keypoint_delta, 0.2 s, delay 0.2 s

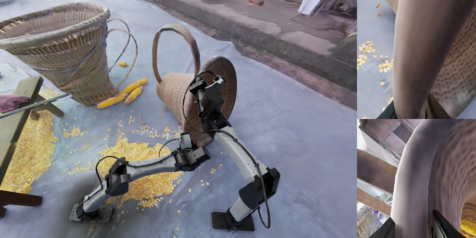R 103 394 561, -7 -18 98, 64 75 18, 28. L 64 713 424, -1 41 91, 95 -29 14, 21. Camera 900, 2 77 63, 100 -2 0

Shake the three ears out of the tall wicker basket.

R506500501520519504484477494 L500503502481500499521487506
